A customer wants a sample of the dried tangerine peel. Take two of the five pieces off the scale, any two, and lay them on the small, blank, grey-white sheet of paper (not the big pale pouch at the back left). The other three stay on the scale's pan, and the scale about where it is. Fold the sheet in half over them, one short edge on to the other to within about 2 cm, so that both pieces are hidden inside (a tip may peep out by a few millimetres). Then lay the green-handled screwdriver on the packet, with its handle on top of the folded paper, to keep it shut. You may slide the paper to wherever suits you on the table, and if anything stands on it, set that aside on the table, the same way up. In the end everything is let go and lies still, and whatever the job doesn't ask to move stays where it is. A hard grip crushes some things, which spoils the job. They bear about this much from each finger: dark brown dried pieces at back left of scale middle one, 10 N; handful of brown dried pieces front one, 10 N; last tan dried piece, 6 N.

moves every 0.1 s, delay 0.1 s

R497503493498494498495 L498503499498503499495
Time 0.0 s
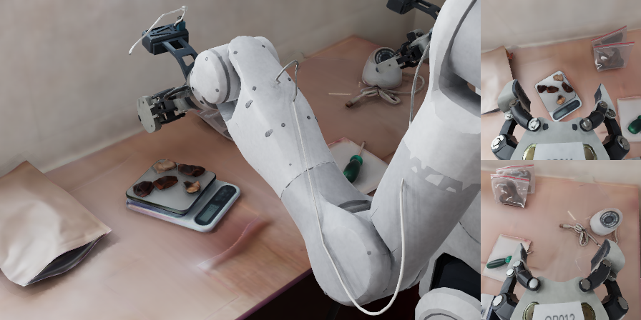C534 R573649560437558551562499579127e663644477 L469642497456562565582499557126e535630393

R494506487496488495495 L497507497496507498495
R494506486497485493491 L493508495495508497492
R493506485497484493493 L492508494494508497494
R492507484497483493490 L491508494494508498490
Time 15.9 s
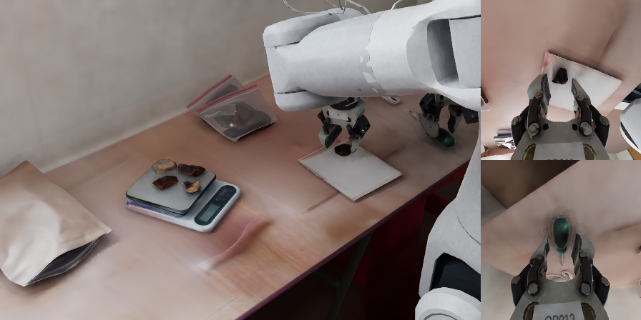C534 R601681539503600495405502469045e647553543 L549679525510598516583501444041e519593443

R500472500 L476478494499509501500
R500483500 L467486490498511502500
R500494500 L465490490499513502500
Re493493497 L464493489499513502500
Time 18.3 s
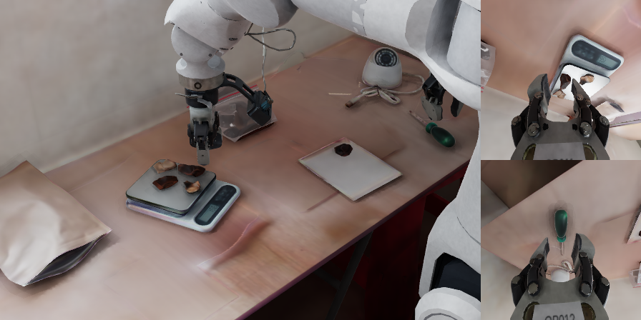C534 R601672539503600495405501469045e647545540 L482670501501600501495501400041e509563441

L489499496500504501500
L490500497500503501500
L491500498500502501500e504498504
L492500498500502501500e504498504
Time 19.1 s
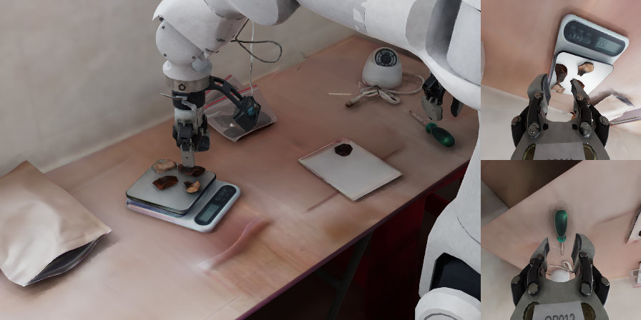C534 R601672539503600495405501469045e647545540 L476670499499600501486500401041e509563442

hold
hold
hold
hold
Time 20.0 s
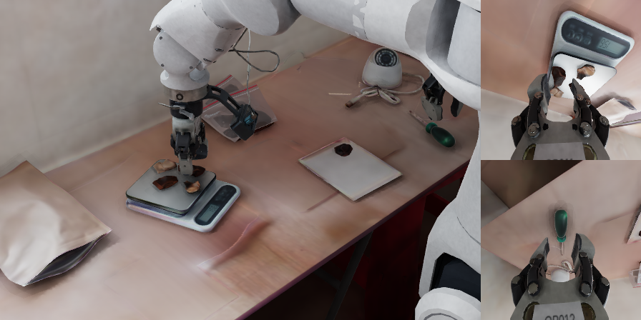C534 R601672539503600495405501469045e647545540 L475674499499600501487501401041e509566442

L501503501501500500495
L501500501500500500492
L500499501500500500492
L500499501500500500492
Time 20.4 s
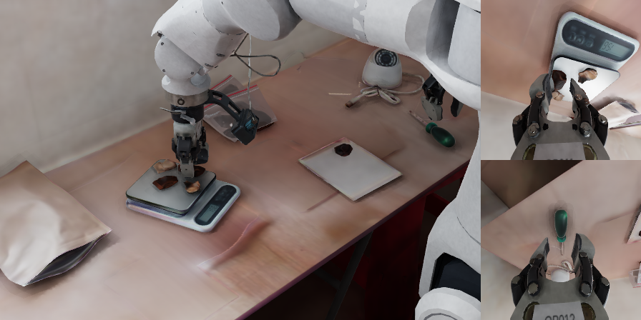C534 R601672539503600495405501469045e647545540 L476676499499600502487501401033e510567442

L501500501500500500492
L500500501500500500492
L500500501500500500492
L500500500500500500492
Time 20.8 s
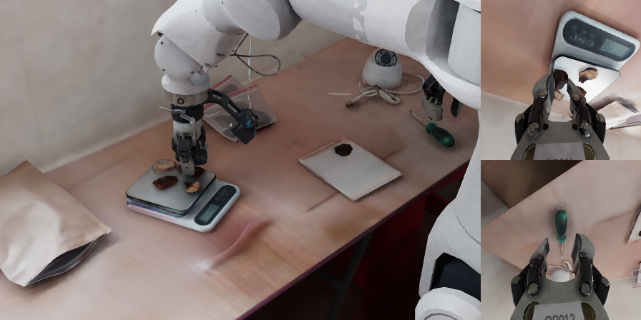C534 R601672539503600495405501469045e647545540 L476675499499600502487502401022e510567442

L501500500500500500492
L501500500500500500495
L500500500500500500495
L500494500500500500506
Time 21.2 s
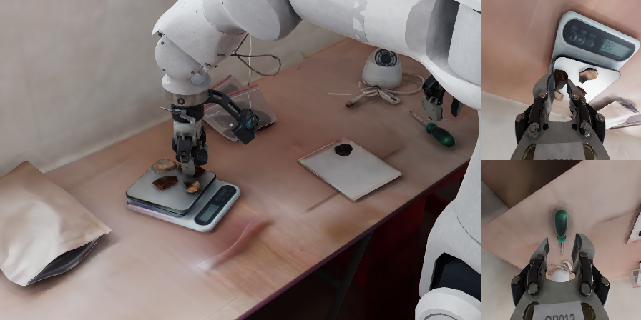C534 R601672539503600495405501469045e647545540 L476676499499600502487501401022e510567442

L500489500
L499481500
L498477500
L498484501
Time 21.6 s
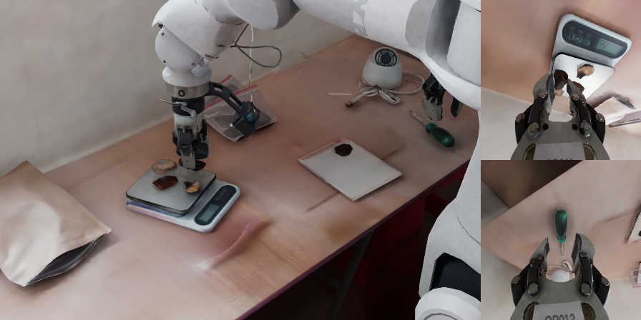C534 R601672539503600495405501469045e647545540 L476671499499600501487501401022e509563442

L499494500
hold
hold
hold
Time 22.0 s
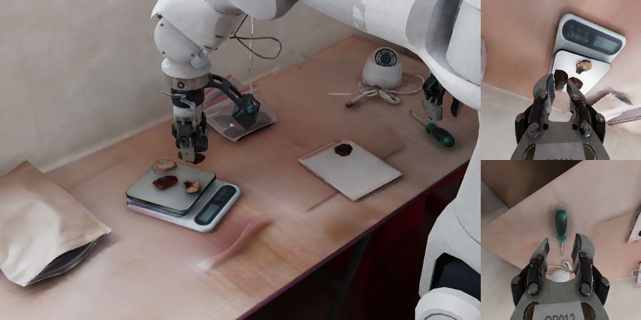C534 R601672539503600495405501469045e647545540 L476668499499600501487501401022e509560441

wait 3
L509500503500494500500
L519501506500488500500
L529501509500485499500
L532501509500484499500
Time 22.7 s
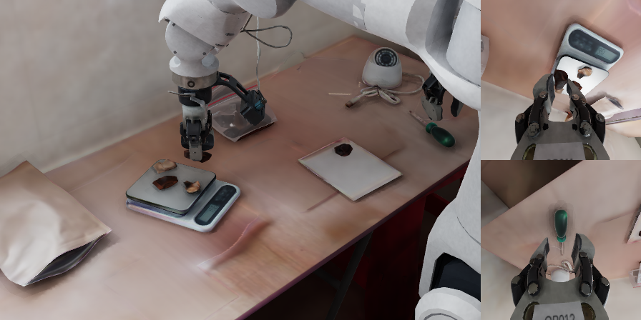C534 R601672539503600495405501469045e647545540 L480668500498600501500501400022e509560441

L534501510501484499500
L534501510500483499500e508492508
L533500509500483500500e512491512
L529500509499484502500
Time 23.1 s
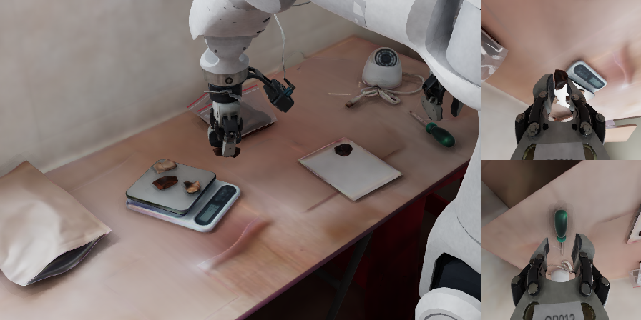C534 R601672539503600495405501469045e647545540 L493669504500600502527502404022e510558442

L530501507499484501500
L531502510500484500500
L532501510500484500500
L531501510500484500500
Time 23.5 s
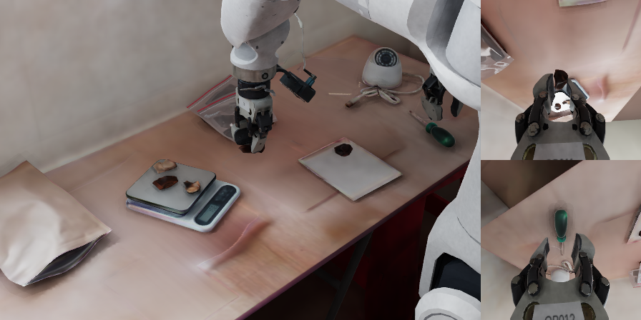C534 R601672539503600495405501469045e647545540 L505669507499600501551501414022e514556446

L532501510500484500500
L532501510500483501500
L533501510500484500500
L533502510500484500500
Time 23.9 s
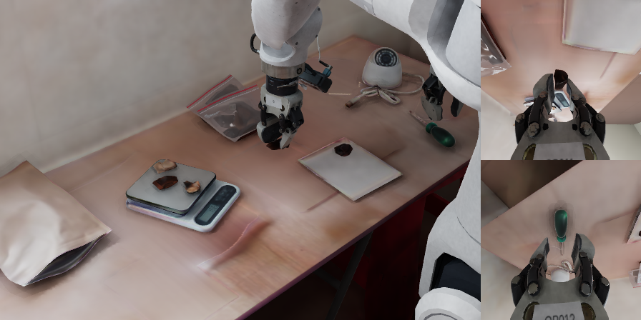C534 R601672539503600495405501469045e647545540 L517669511498600500571501430022e519556450

L532507509500487500500
L533511509500492500500e508516507
L520508505500496500500e503513503
L518509505
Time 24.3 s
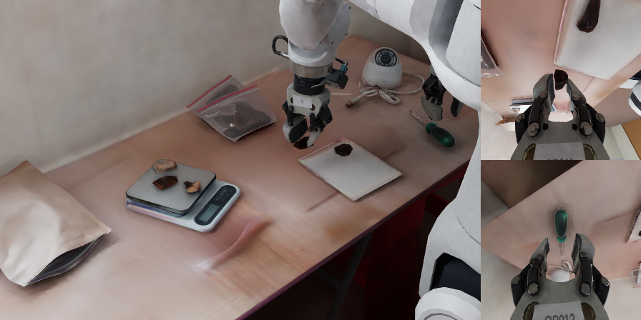C534 R601672539503600495405501469045e647545540 L529671514498600500582502443022e522560453

L516510505
L519512505
L512508503
L506508502
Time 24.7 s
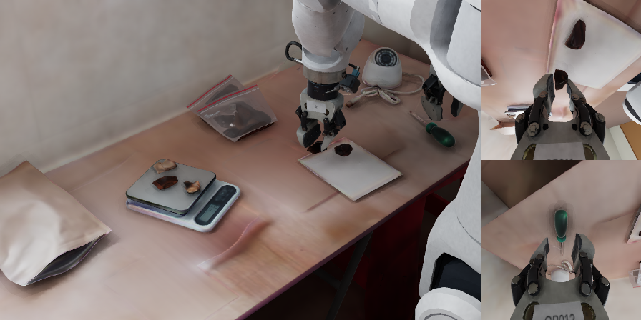C534 R601672539503600495405501469045e647545540 L535675516498600500582501443022e525564455

L504509502
L504510501e499514499
L503509501e498514498
L505509501
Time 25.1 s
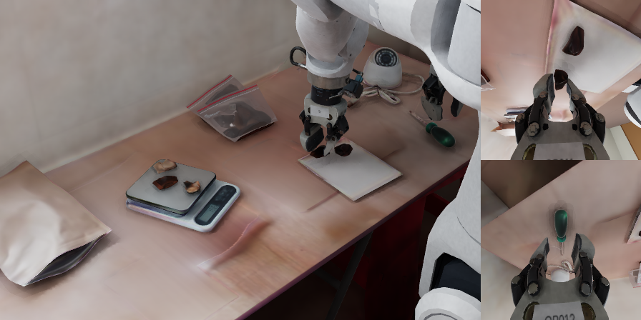C534 R601672539503600495405501469045e647545540 L536678516498600500582502443022e526567455

L503508501
L503508501
L503506501
L501503500
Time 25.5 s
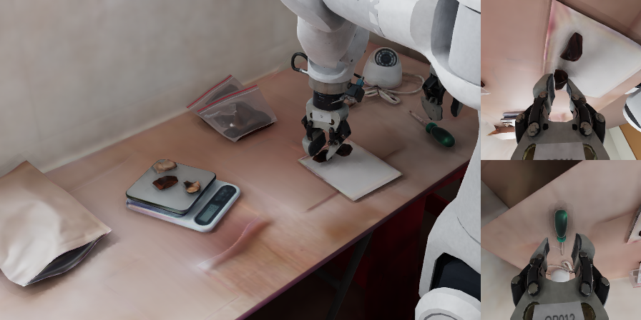C534 R601672539503600495405501469045e647545540 L538681517498600500582501443022e526570455

hold
hold
hold
L500501500500500500514
L500501500500500500514
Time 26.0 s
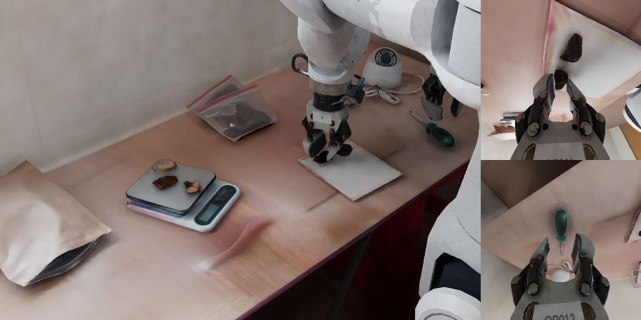C534 R601672539503600495405501469045e647545540 L538681517498600500582501443023e527570455

L501501500500500500509
hold
hold
hold
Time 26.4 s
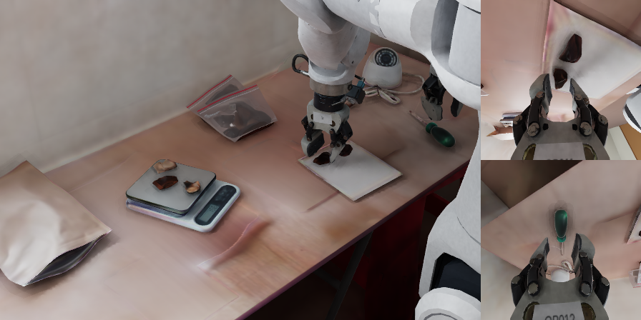C534 R601672539503600495405501469045e647545541 L538681517498600500582501443034e526570455

hold
R500504501 L500489500
R500507501 L500477500
R500509501500499501500 L506476494502503499500
R499509501 L514483488504507498500
R500510501 L521494480504510496500e481488488
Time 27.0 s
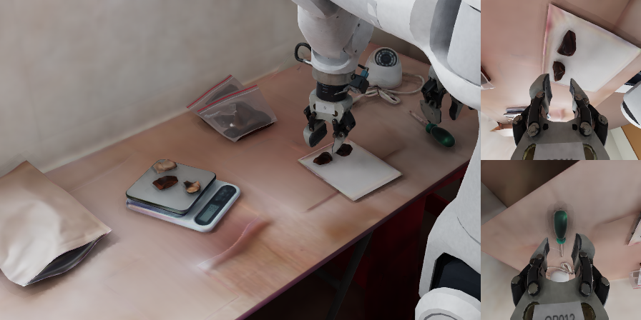C534 R601675540502600495405501469045e646546541 L540675515499600502581502441034e523565454

R500510501 L523500478504510496500e482495487
R500509500 L526504476504510495494
R500509500 L527504476503511495494
R500506500 L514502485501506497500
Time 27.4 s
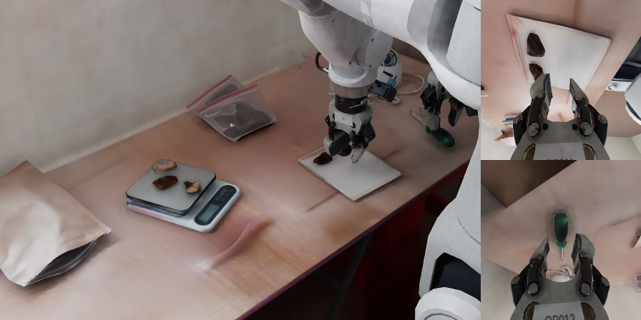C534 R601679540502600495405501469045e645549542 L549675507505600508571502430031e518561450

R499505500 L510502487501505497500
R499505500 L511502488503506497500
R499505500 L513502485502506497500
R499503500 L508501490501503499500
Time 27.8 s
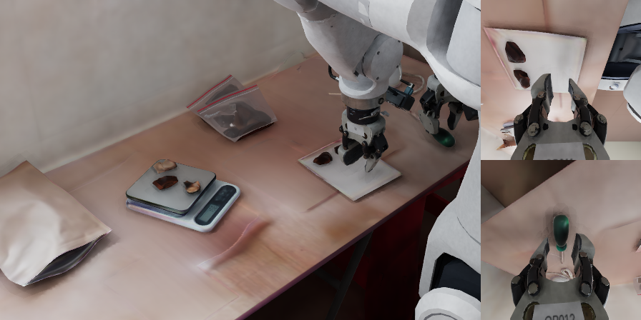C534 R601681540502600495405501469045e644550542 L555676502510599511564501424029e516561448

R499503500 L505501493501503499500
R500503500 L506501494501503498500e494504495
R500503500 L505501493501503499500e494504495
R499503500 L507500493500502498500
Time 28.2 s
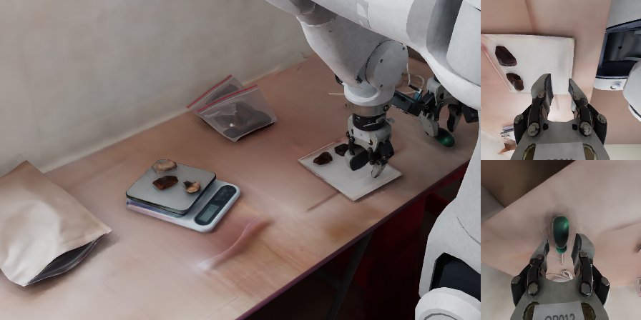C534 R601682540502600495405501469045e643551543 L557677499512599512561502421029e514561447

R499503500 L507500494500502498500
R499502500 L505500496501502499500
R500502500 L505500495501502499500
L504500495
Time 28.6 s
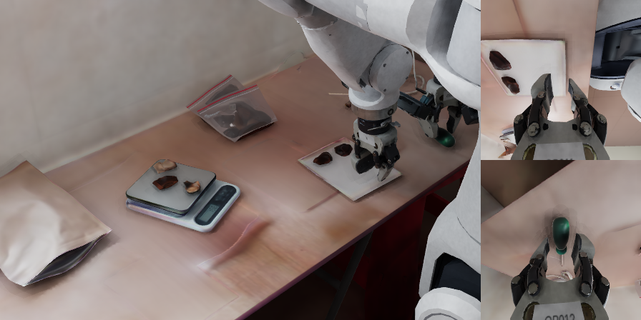C534 R601683540502600495405501469045e643552543 L560677497514598512558502419029e513561446

L501500497
hold
hold
hold
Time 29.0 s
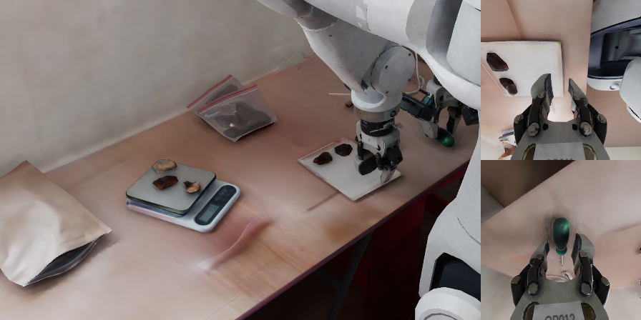C534 R601683540502600495405501469045e643552543 L561677496515598512558501418029e513562446

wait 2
L500503501500500499493
L500505502500500499493
L499507501500500500495
L500507501
L501507500
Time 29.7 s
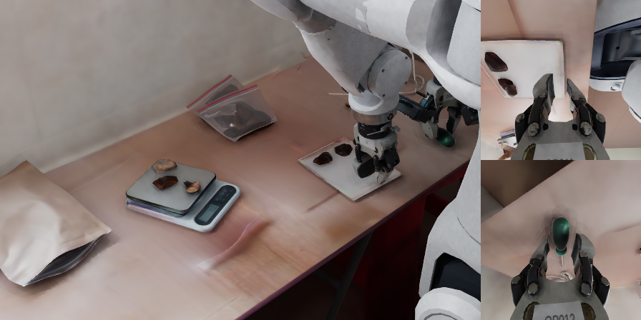C534 R601683540502600495405501469045e643552543 L560679497516598513558501419022e513563446

L501507500
L501506500
L502505500
L501505500
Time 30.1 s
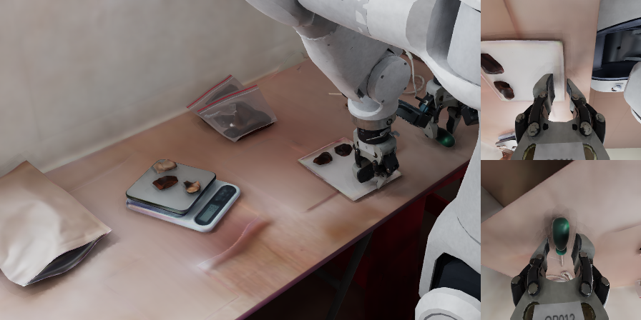C534 R601683540502600495405501469045e643552543 L560682497516598513558501418022e514565446

L501505500
L501505500
L500500500
L500500500
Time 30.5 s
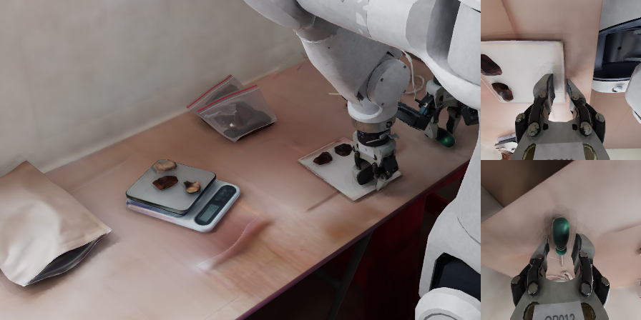C534 R601683540502600495405501469045e643552543 L560683497515598513558501418021e514565447

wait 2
L500499500
L500497500
R500500500500500500492 L500497500500500500492
R500500500500500500492 L500498500500500500492
R500500500500500500484 L500499500500500500488
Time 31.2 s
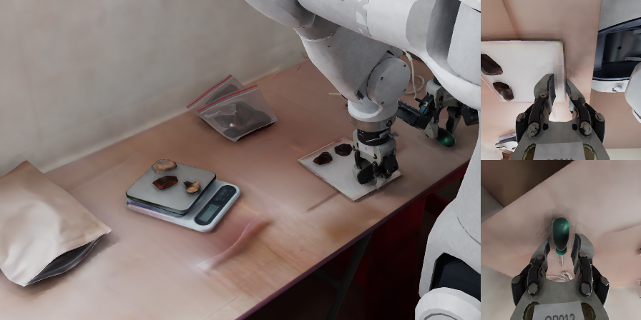C534 R601683540502600495405501469041e643552543 L560682497516598513558501418016e514565447

R500500500500500500484 L500499500500500500490
R500500500500500500484 L500499500500500500492
R500500500500500500484 L500500500500500500493
R500500500500500500492 L500500500500500500495
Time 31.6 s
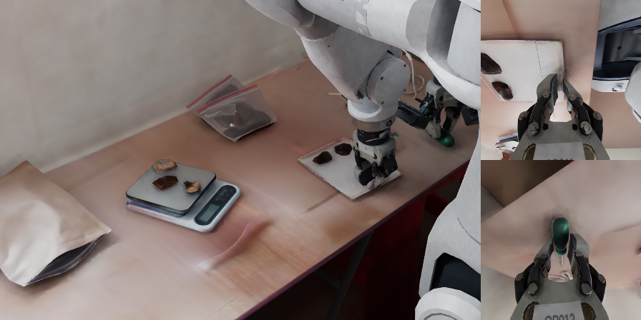C534 R601683540502600495405501469027e643552543 L560682497515598513558501418008e514565447

R500500500500500500492 L500500500500500500495
R500492500500500500492 L500497500
R500485500 L500494500
R500488500 L501495501
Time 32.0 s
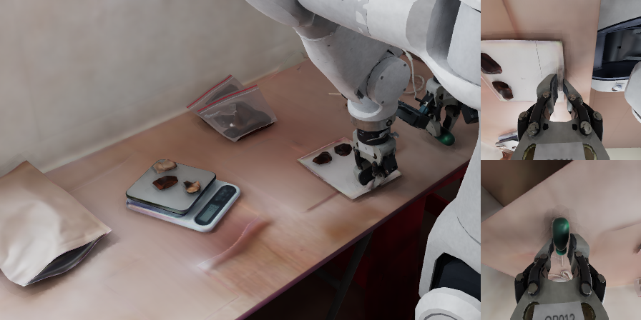C534 R601681540502600495405500468027e643551543 L560681497515598512558501418008e514564446

R501490500 L501495501
R502489499 L501495500
R501488500 L500495501
R501490499 L500496501
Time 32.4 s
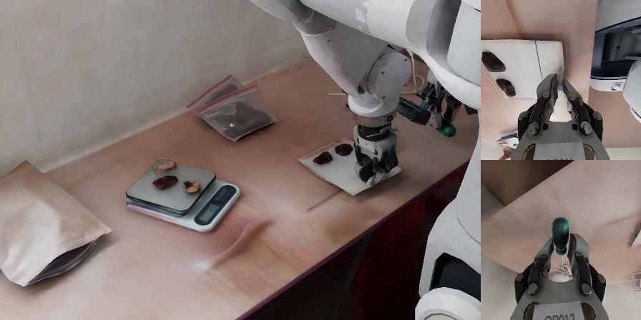C534 R600677540502600495405500468027e645548542 L560680497515598513558501418008e513563446

R502492499 L501497501
R502493499 L501497500
R502493500 L501497500
R501493499 L500497500
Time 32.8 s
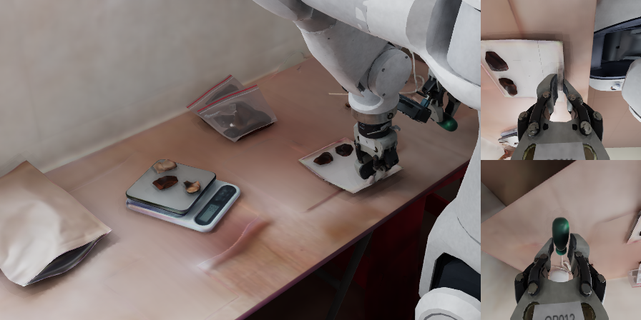C534 R600674540502600495405500468027e646545541 L560678497515598512558501418008e513562446

R501495499 L500497501
R501497499
R502499499
R502500499
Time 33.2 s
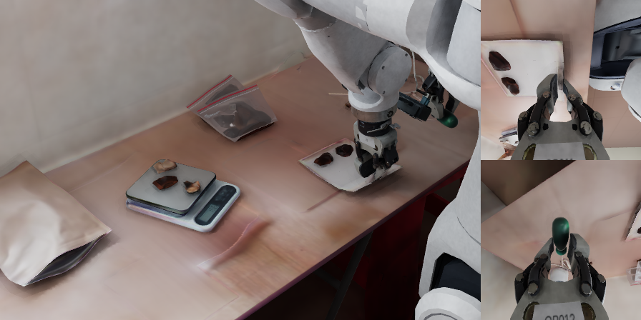C534 R600672540502600495405500468027e647544540 L560678497515598513558501418008e513562446

hold
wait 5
L497491505
L494481510
L493480513
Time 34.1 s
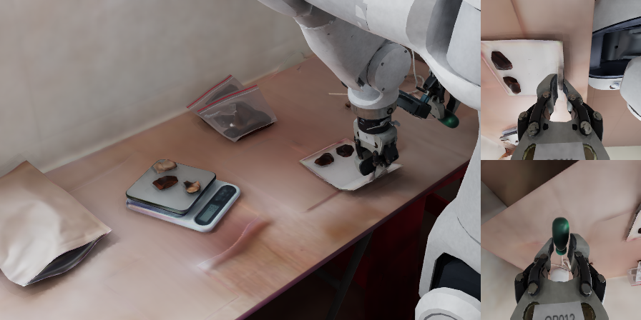C534 R601672540502600495405500469027e647544540 L560675498516598512557501418008e513560446

L492484512
L489485516
L485483522
L482485527
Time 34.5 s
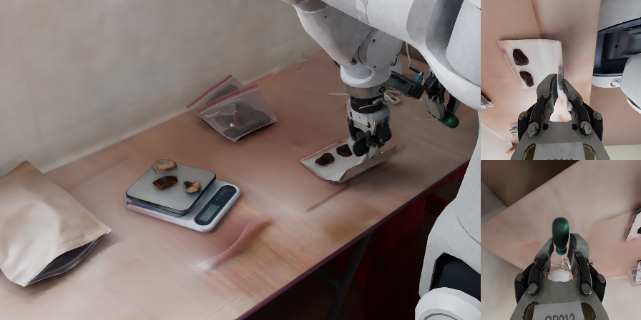C534 R601672540502600495405500469027e647544540 L556669503516598512557500418008e513557445

L481488528e500505501
L481494528e502511503
L482499529
L481505528
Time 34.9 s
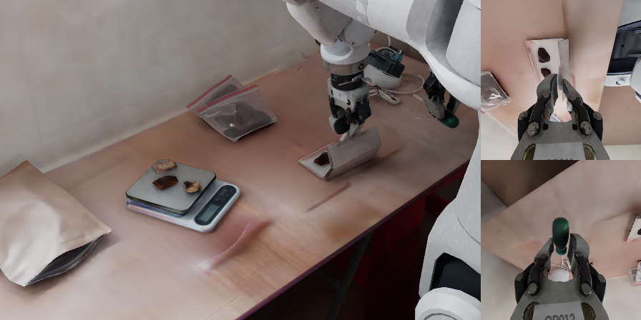C534 R601672540502600495405500469027e647544540 L548664514516598512557501418008e513558446

L482509527
L489507516
L492511512
L492514512
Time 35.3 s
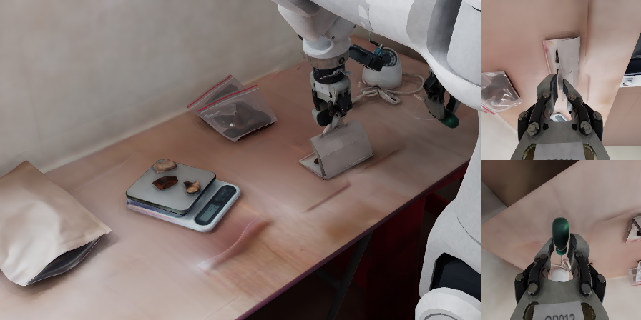C534 R601672540502600495405500469027e647544540 L542666522516598513558501418008e517563449

L491516512
L494510507
L498510504
L499511503
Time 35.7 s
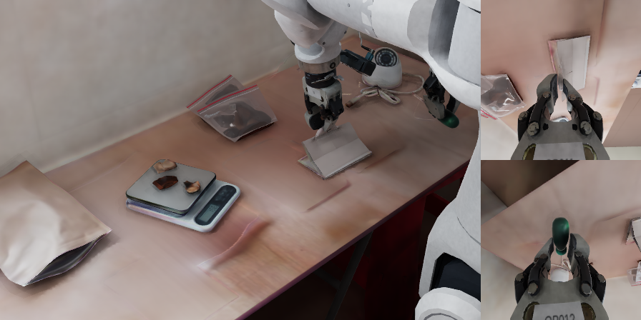C534 R601672540502600495405500469027e647544540 L539671526516598513558502418008e520568451

L499511502
L499510501
L499509501
L500509501
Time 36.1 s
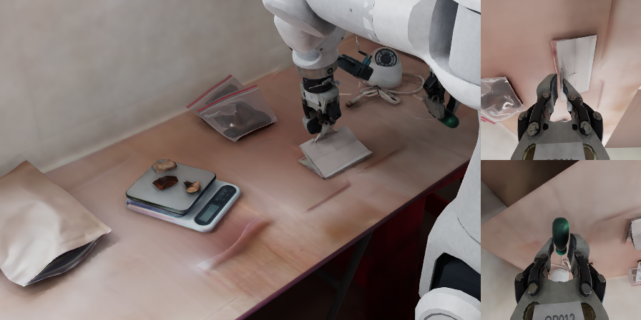C534 R601672540502600495405500469027e647544540 L539674527516598513558502418008e522571452

L500509501
L500508501e502510499
L500505500e500507499
L502501500
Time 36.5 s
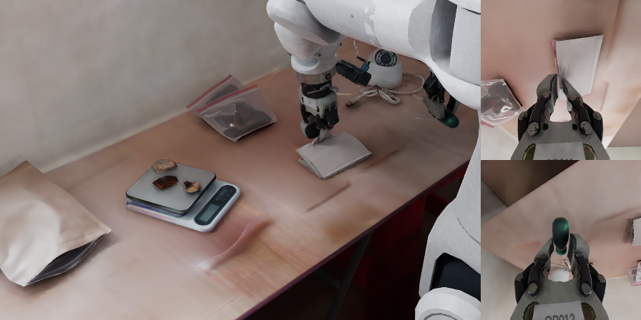C534 R601672540502600495405500469027e647544540 L538677528515598513557502418008e523574453

hold
hold
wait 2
L500500501500500500516
L500500500500500500516
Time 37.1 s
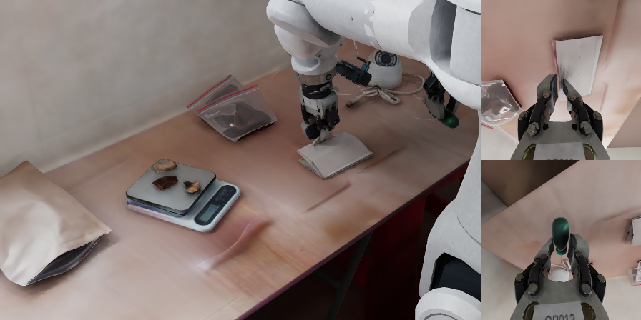C534 R601672540502600495405501469027e647544540 L538677528515598513558501418009e523574453

L500501500500500500512
L501501500
hold
hold
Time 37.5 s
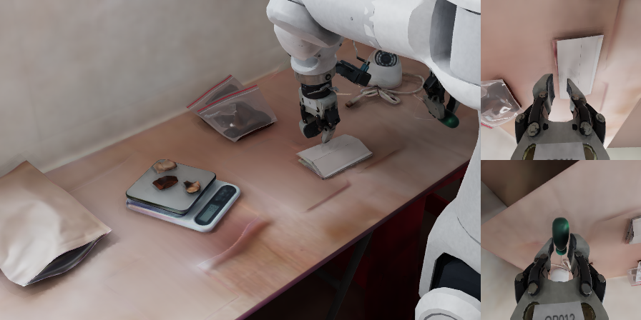C534 R601672540502600495405501469027e647544540 L538677528515598513558501418023e523574453

hold
L500490500
L500480500
L493476497501499499500
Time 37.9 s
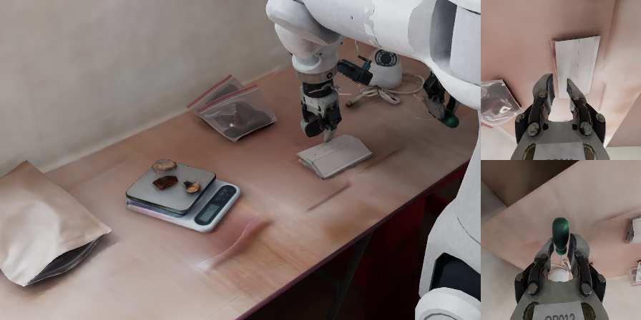C534 R601672540502600495405501469027e647544540 L539675527516598512558501418023e522573452

L487479493
R488500497499498500490 L482484488502498499500
R477500493497496499490 L481487486502498498500
R468500492497494499490 L479490483502498497500
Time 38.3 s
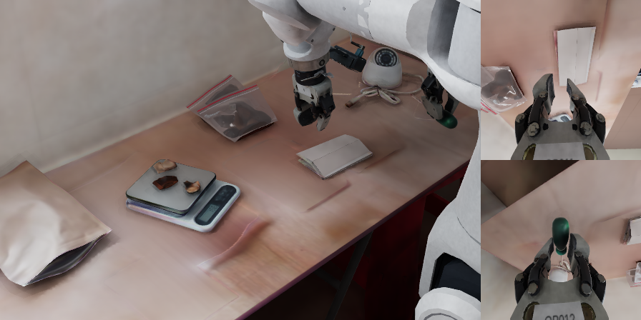C534 R598672539503600493406500467027e645545540 L534668524517597514559501419023e515566447

R466500492497494499490 L478492482502498497500
R465500491497494499490 L478493482502498498500
R465500491497494499490 L477494482502498498500e479498475
R465501491497494499490 L477493482502498497500e480499474
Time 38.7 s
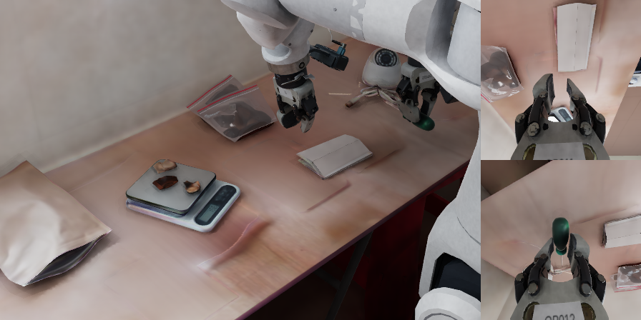C534 R585672535506599488408500460027e633547539 L526664517520596518561502421023e507563439

R465501491497493498490 L479493482502498496500
R465501491497493498490 L480493482502498497500
R464501492497494499490 L478493482502498498500
R464501492497494499490 L478493482501498498500
